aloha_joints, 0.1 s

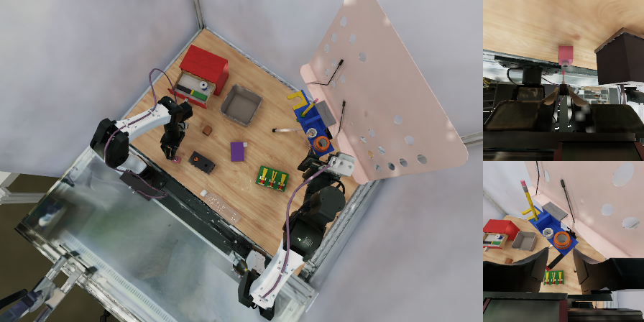R joints 7 83 107 -38 -10 -2, 410 -226 434, 93 28 -25, 29 -96 0, 53. L joints -6 94 60 -83 13 -24, 135 239 96, -46 -18 -87, 37 -93 0, 15. Camera 170 -107 1087, 13 8 -99, 60 -80 1
[-0.106, 1.640, 1.055, -1.448, 0.228, -0.425, 0.17, 0.130, 1.453, 1.866, -0.659, -0.170, -0.037, 0.58]

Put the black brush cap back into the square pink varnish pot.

[-0.122, 1.637, 1.054, -1.425, 0.227, -0.423, 0.00, 0.130, 1.453, 1.866, -0.659, -0.170, -0.037, 0.57]
